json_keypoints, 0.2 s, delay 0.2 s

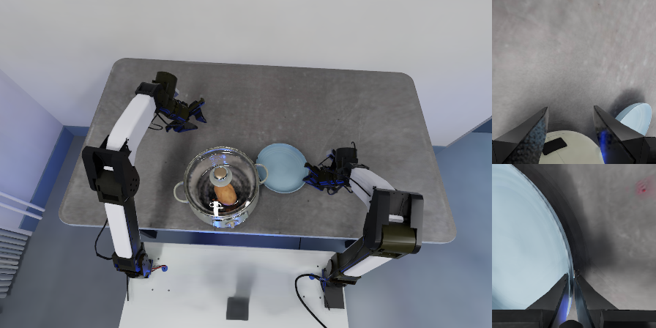R 320 -230 23, 22 51 -83, -35 -75 -56, 4. L 466 156 137, 18 -51 -84, 32 -78 54, 38. Camera -30 -11 902, 42 0 -91, 4 -100 2
{"right": {"points": [293.4, -291.2, 122.9, 324.4, -221.1, 29.8, 316.1, -239.1, 16.5]}, "left": {"points": [444.1, 216.6, 238.5, 475.3, 133.2, 152.9, 456.7, 178.7, 121.6]}}

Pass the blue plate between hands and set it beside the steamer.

{"right": {"points": [309.8, -301.0, 142.1, 341.3, -232.8, 48.0, 334.2, -247.9, 36.8]}, "left": {"points": [444.1, 216.7, 238.6, 475.2, 133.7, 152.8, 456.7, 178.7, 121.9]}}
